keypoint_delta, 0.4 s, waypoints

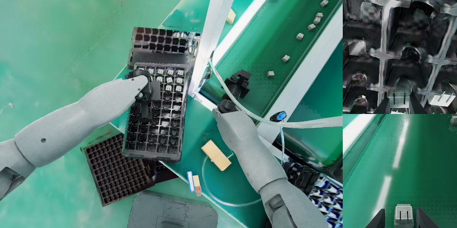R 294 894 364, 46 32 83, 88 0 -48, 29. L -92 794 244, 0 99 15, -100 0 -4, 17. Camera 918, -1 98 21, 100 1 0

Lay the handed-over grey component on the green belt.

R438456453446556485458568490 L505446499509501495496500495
